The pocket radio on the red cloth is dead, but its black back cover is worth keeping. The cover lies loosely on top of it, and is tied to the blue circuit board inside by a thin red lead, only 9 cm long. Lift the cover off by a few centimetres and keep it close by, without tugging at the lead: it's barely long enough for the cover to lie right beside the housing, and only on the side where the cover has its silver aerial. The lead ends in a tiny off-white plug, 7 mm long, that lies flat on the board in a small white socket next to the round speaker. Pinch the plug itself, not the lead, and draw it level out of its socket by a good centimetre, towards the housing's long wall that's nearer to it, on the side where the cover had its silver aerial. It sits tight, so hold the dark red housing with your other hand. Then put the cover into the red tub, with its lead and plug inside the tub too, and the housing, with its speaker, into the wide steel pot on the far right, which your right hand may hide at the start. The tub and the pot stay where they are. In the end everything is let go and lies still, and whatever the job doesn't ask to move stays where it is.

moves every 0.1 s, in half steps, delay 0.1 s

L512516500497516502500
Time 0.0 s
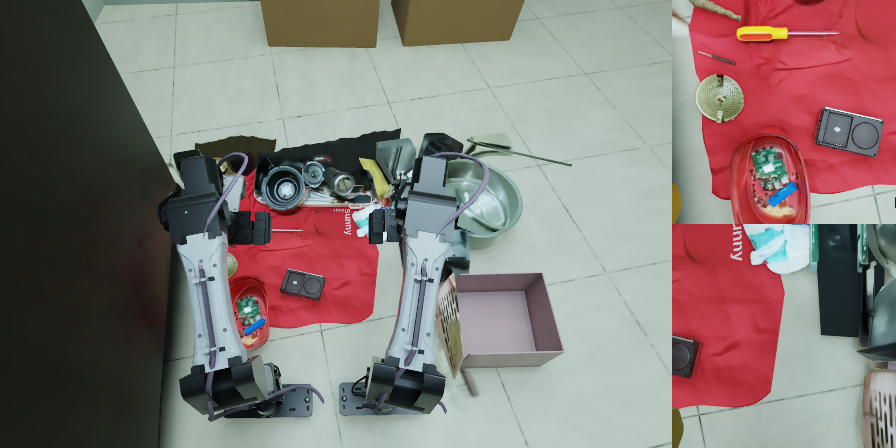C557 R532677360497590543600503501094 L447674358500589546600500500094

L523532502493532507500
L533544503491544508500
L541544505492552510500
L544544506492556510500
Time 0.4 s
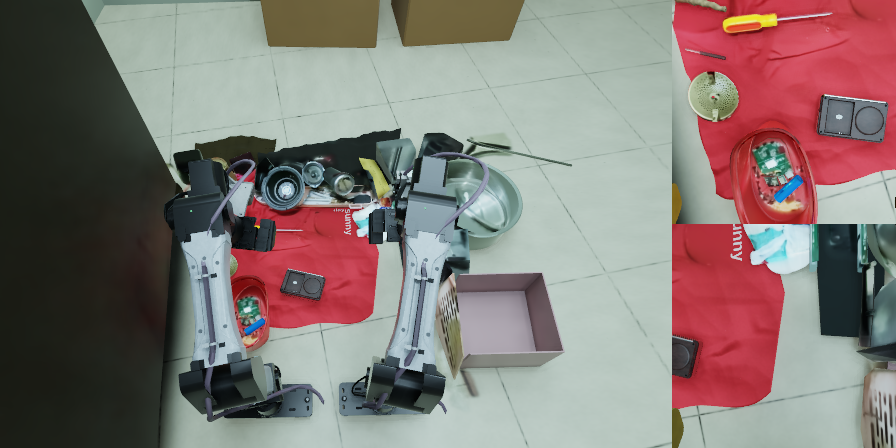C557 R532677360497590543600503501094 L449679358503591541599503487094

L544544506491558508500
L542546507491558508500
L544548506491558508500
L544546506493558507500
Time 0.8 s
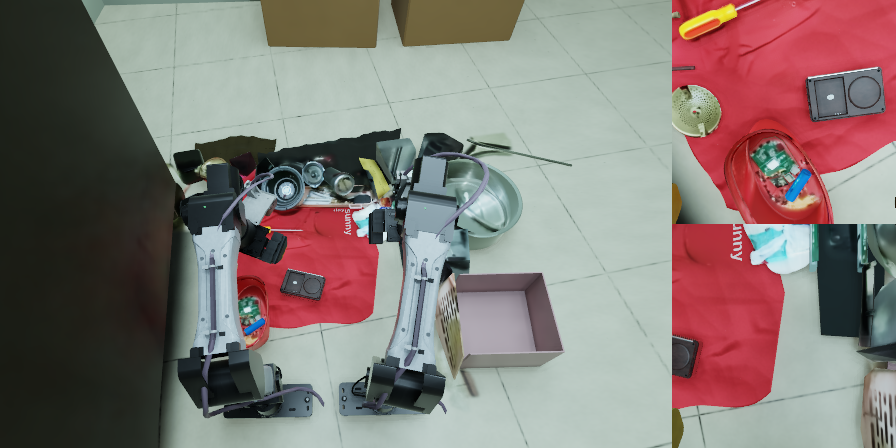C557 R532677360497590543600503501094 L455687358508594533592506461094

L544546506493558507500
L544546506493556507500
L545546505490556506500
L544546503490556506500
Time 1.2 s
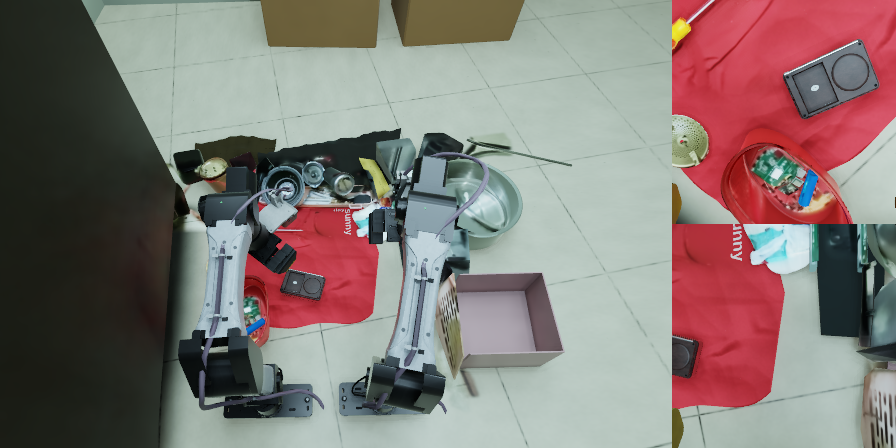C557 R532677360497590543600503501094 L461695358511596524577507437094

L543548504490556506500
L540548504493556507500
L540548504491556508500
L539548502491556508500
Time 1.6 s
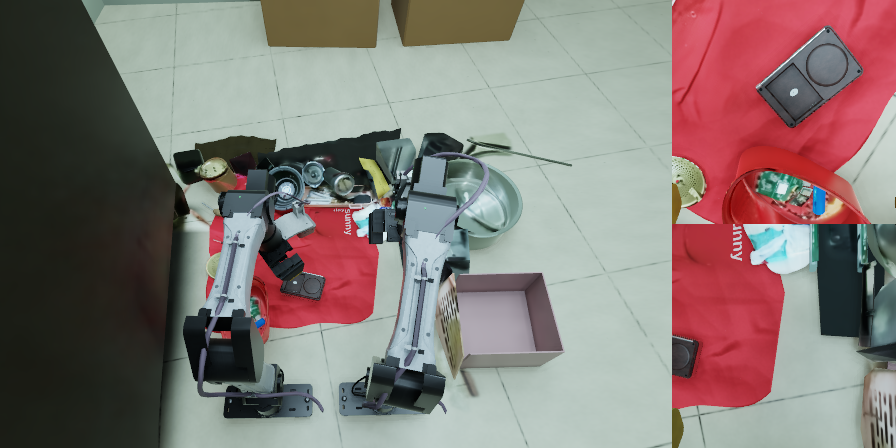C557 R532677360497590543600503501094 L467703358513598514557504418094

L537548503491556508500
L534550502491556508500
L532550502492556510500
L529554501493556511500
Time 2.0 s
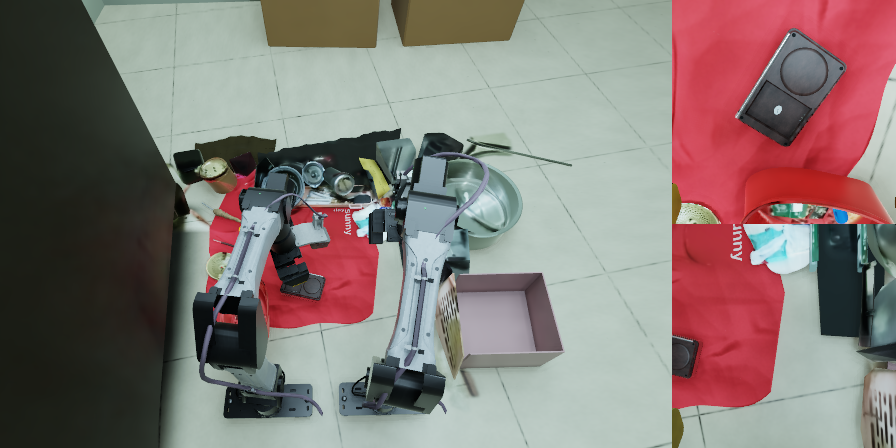C557 R532677360497590543600503501094 L471710358512599505535501406094

L529558501496556512500
L526558500498552513500
L520552497498546513500
L514542496499540510500
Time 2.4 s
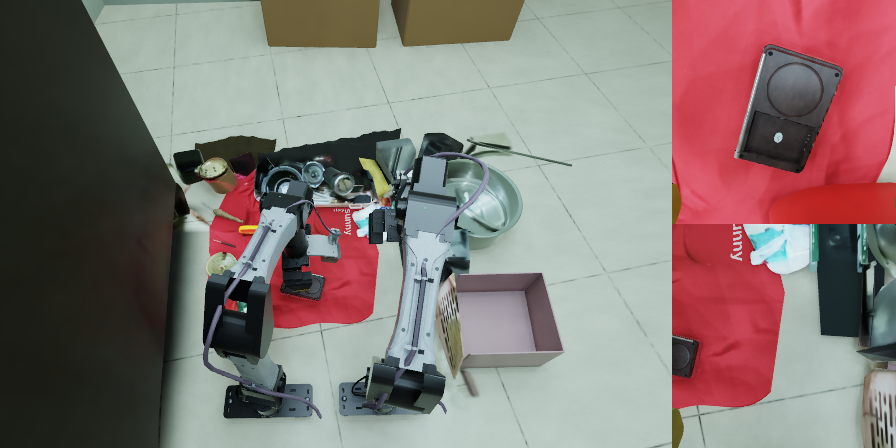C557 R532677360497590543600503501094 L476720358506600500506499400094

L508528498500528507500
L508524498499524506500
L509522499499520506500
L511524498499520506500
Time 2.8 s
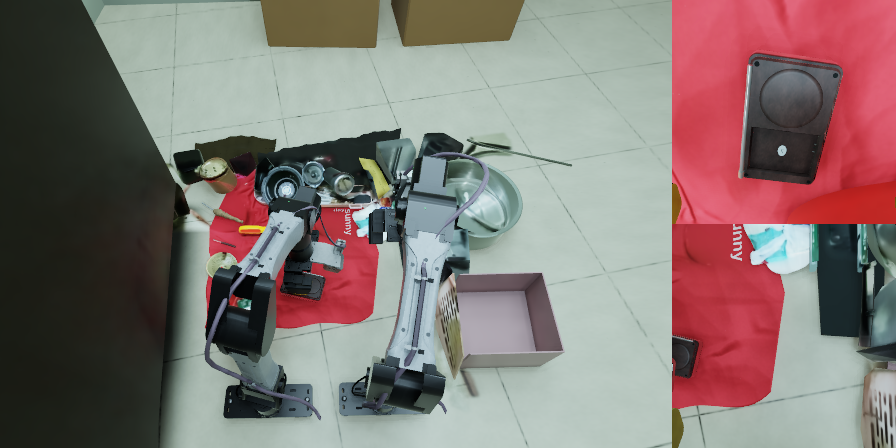C557 R532677360497590543600503501094 L477725358502600499492499400094

L509524499498518504500
L509522499498518504500
L509522499498518504500
L510522496499518503500
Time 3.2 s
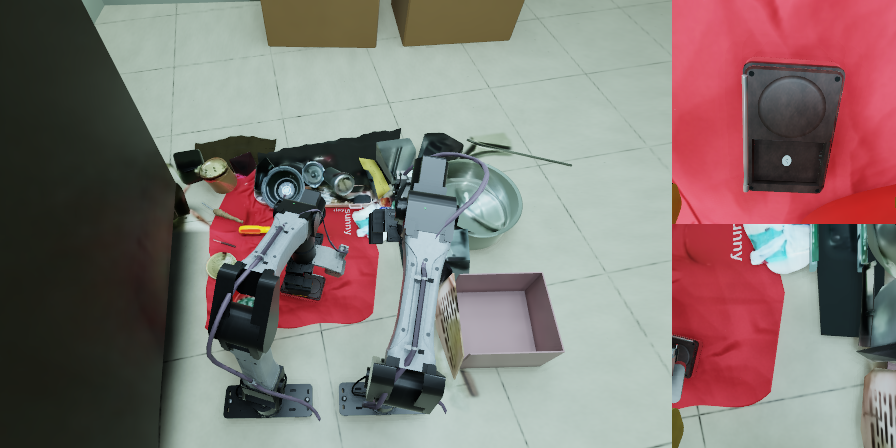C557 R532677360497590543600503501094 L478728358500600499484499401094

L508516498499512503500
L505510497499508503500
L506506499
L506506499
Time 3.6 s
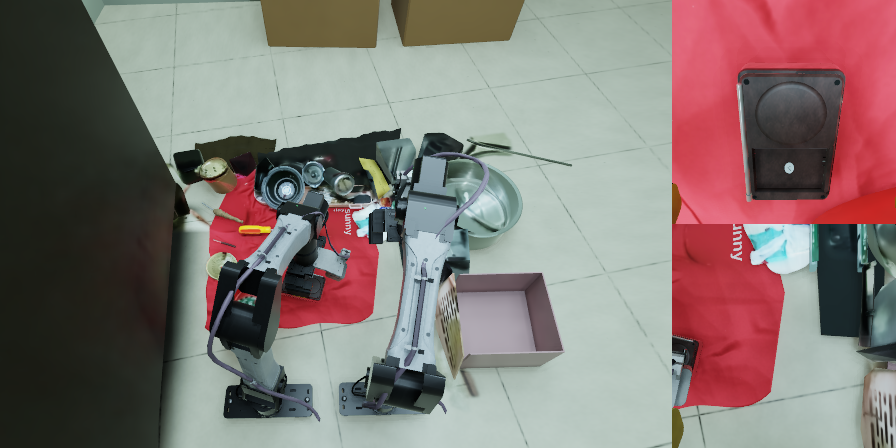C557 R532677360497590543600503501094 L478729358499600499479499402094

L506506499
L506506499
L503506498
L502504499
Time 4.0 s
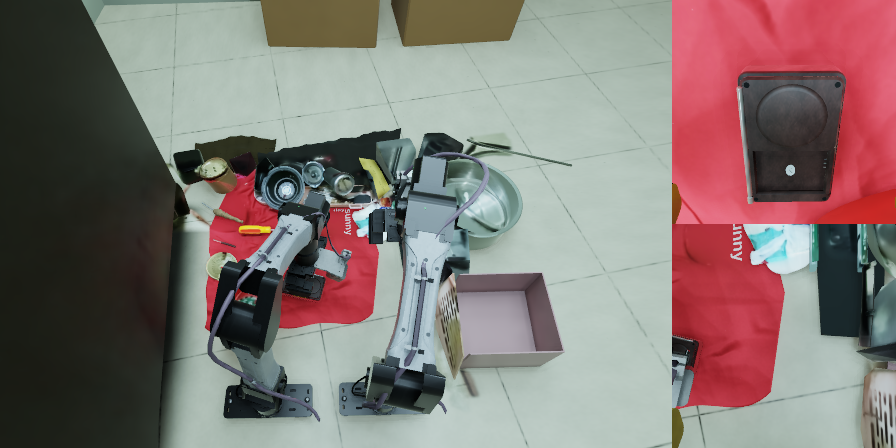C557 R532677360497590543600503501094 L479730358498600499478499402094

hold
hold
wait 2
L502526499
L501552497
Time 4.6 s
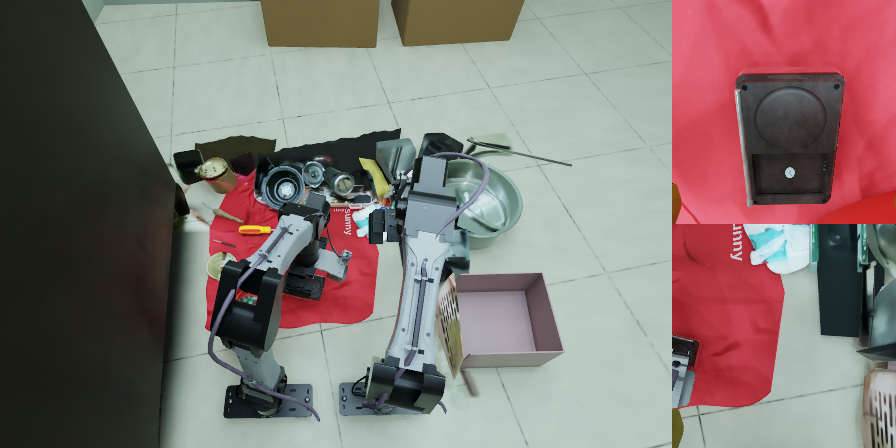C557 R532677360497590543600503501094 L479730358498600499477499403094

L499564491
L498558489
L500534493
L500524496
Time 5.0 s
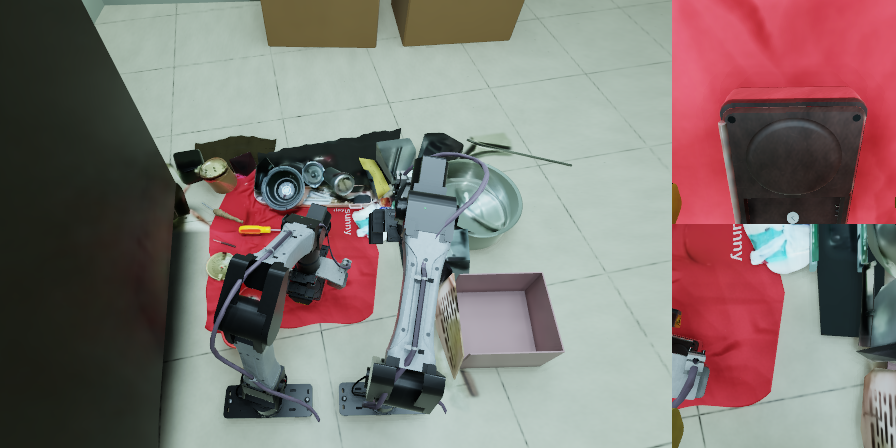C557 R532677360497590543600503501094 L479740358498600499477499403094

L499524498
L499518498
L500518496
L499516498
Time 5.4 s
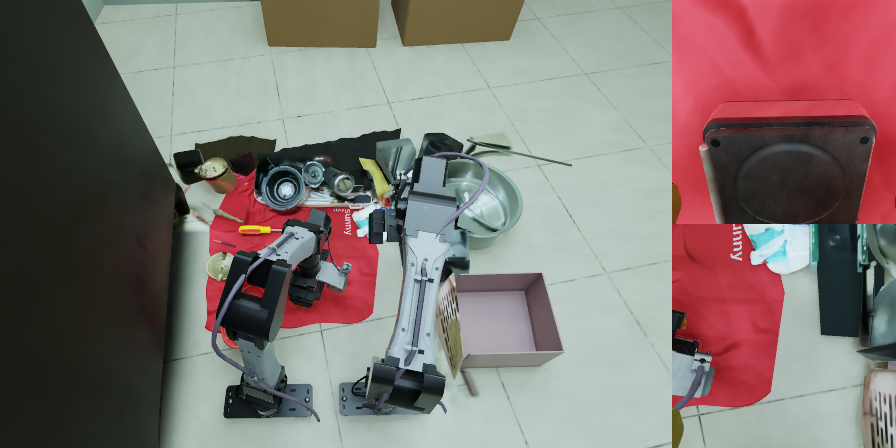C557 R532677360497590543600503501094 L479744357498600499477499403094

L499520498
L500514496
L501512497
L500512500
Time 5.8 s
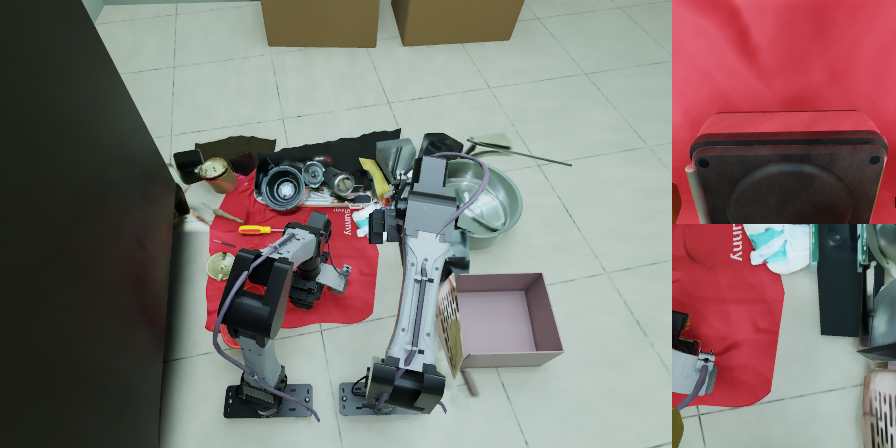C557 R532677360497590543600503501094 L479747357498600499477499403094

L500516500
L499516498
L498510497
L499504498
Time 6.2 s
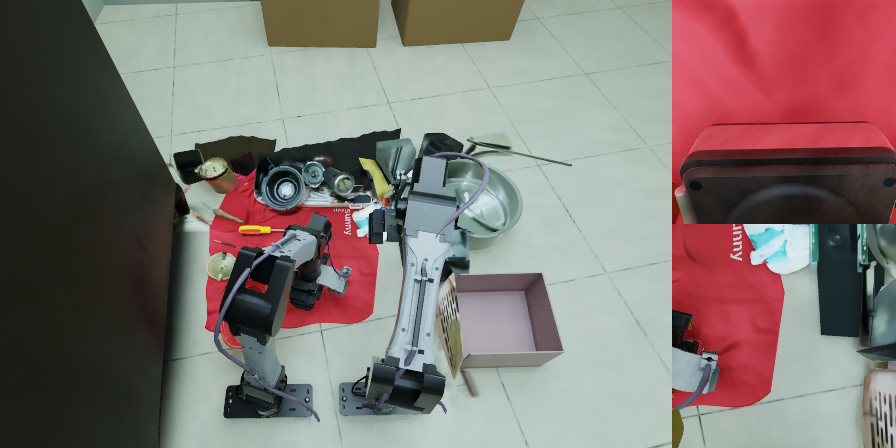C557 R532677360497590543600503501094 L479749357498600499477499403094

hold
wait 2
L500500500499500498493
L500500500499500498493
L500500500499500498486
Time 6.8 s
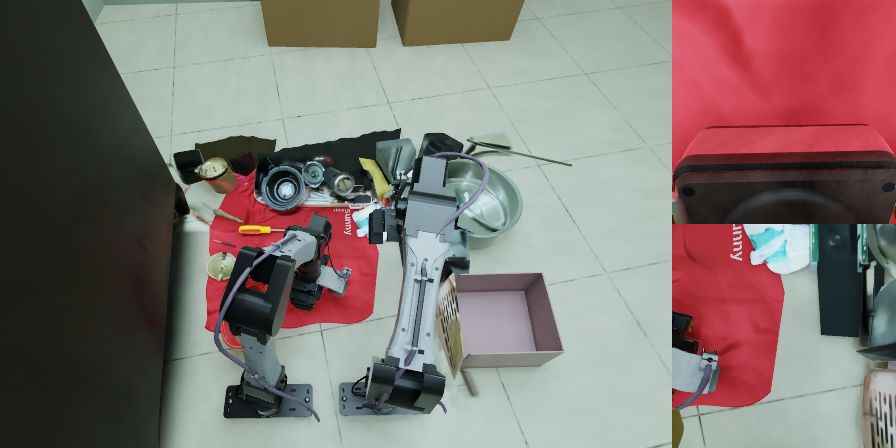C557 R532677360497590543600503501094 L479750357498600499477498403089

L500500500499500498486
L500498500499500498486
L500498500499500498486
L501498502500500500486
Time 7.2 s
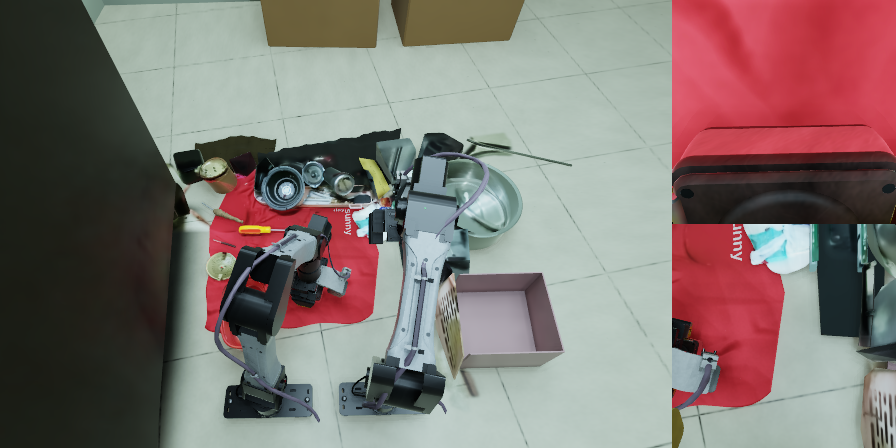C557 R532677360497590543600503501094 L479750357498600499477498403070

L503498501500500500486
L501498502500500500493
L501498502500500500493
L502490503502500499493
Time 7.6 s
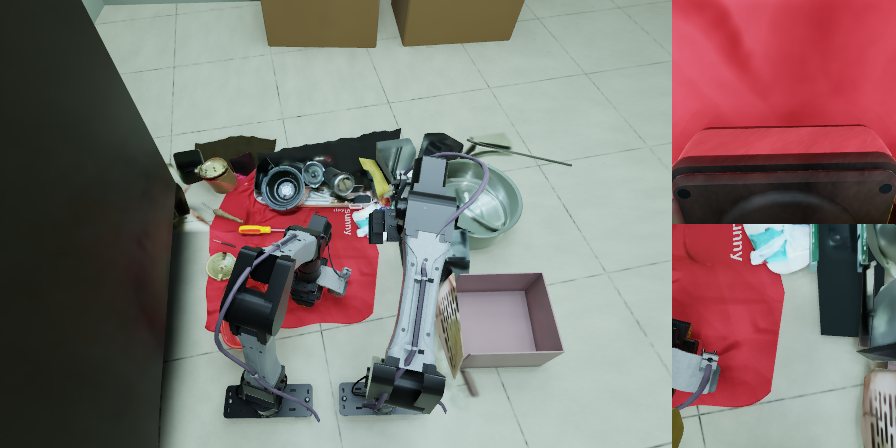C557 R532677360497590543600503501094 L479750357498600499477498403069

L502482503
L509476511502490499490
L516470518502480499490
L537468545506464499490
L554474561506452499490
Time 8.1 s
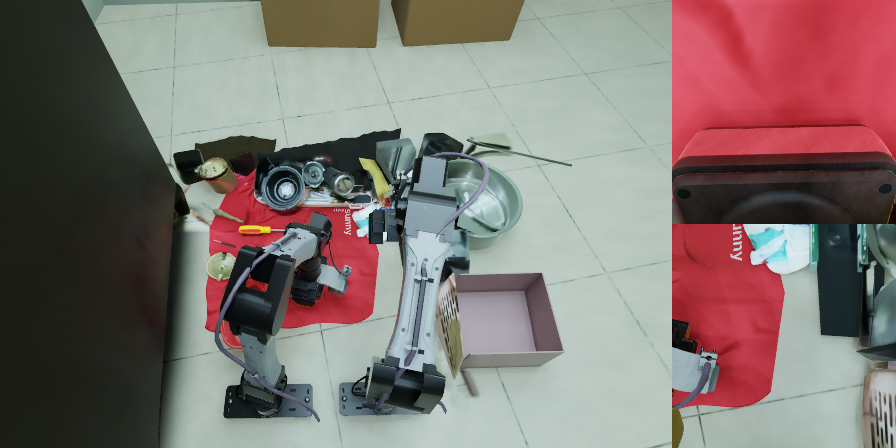C557 R532677360497590543600503501094 L479748357498600496479496402069

L567482567506446499490
L567486567504442500490
L552488550504454500490
L547488546504452500490
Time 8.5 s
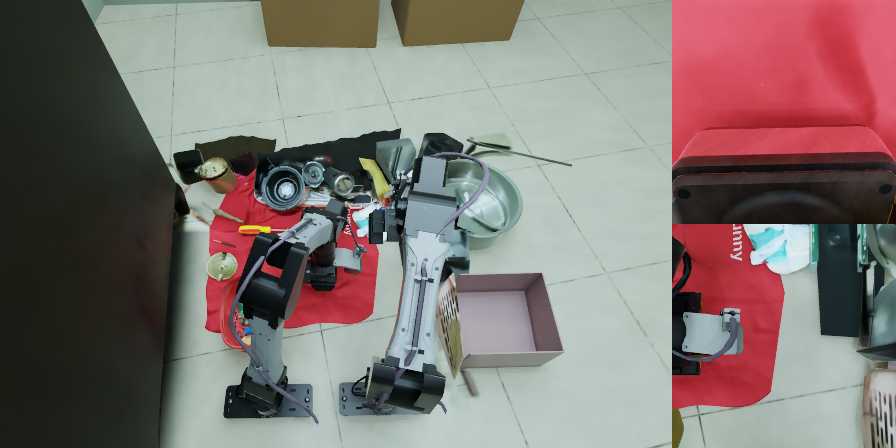C557 R532677360497590543600503501094 L489747367498600497503497400069

L546486544504448500490
R493528500506490501500 L539486540507432500490
R483558499511482503500 L524486523507420500490
R475566494515476505500 L511486510504418500490
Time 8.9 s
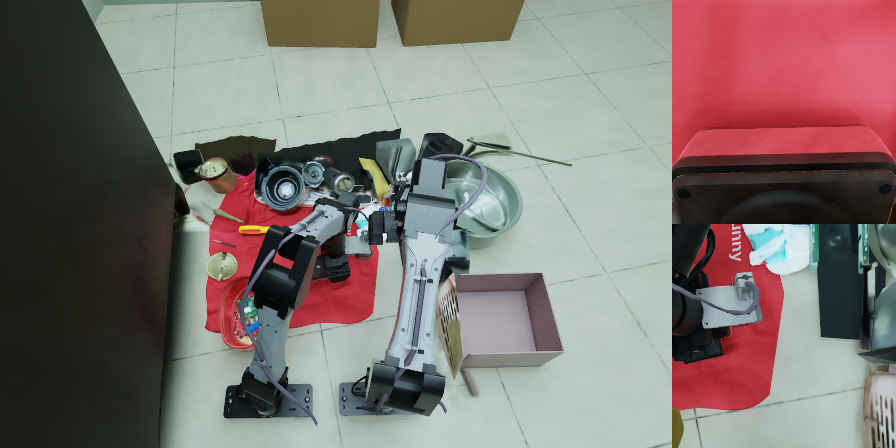C557 R532681361496590543600503503094 L495747373498600497528498404069

R468560489519472507500 L508486509503406501490
R467560492521468508500 L508486509503394501490
R470560493520470506500 L507486512506394501490
R468562494519468507500 L507486512506388501490
